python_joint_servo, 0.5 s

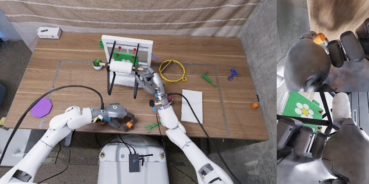R joints -53 -30 -36 -86 19 46 -11, 513 -32 271, 14 90 41, -99 15 2, 26, tips -35 -148 232, -31 -178 232, -14 -149 135, 6 -152 126, 27 -155 120. L joints 61 41 20 -110 35 -32 -32, 332 8 51, -29 -42 -86, 82 -58 0, 22, tips -39 151 230, -40 180 230, -9 138 133, 10 140 129, 36 142 125. Camera 72 -47 947, 45 1 -89, 2 -100 0
right.servo_j([-0.925, -0.520, -0.632, -1.494, 0.324, 0.811, -0.188])
right.gripper.move(0.026)
right.move_thumb(-0.035, -0.148, 0.232)
right.move_index(-0.031, -0.178, 0.232)
right.move_middle(-0.014, -0.149, 0.135)
right.move_ring(0.006, -0.152, 0.126)
right.move_little(0.027, -0.155, 0.120)
left.servo_j([1.065, 0.719, 0.356, -1.927, 0.605, -0.556, -0.560])
left.gripper.move(0.022)
left.move_thumb(-0.039, 0.151, 0.230)
left.move_index(-0.040, 0.180, 0.230)
left.move_middle(-0.009, 0.138, 0.133)
left.move_ring(0.010, 0.140, 0.129)
left.move_little(0.036, 0.142, 0.125)

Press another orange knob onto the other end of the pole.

right.servo_j([-0.942, -0.638, -0.597, -1.447, 0.448, 0.916, -0.066])
right.gripper.move(0.028)
right.move_index(-0.031, -0.177, 0.232)
left.servo_j([1.183, 0.820, 0.133, -2.042, 0.394, -0.446, -0.607])
left.gripper.move(0.000)
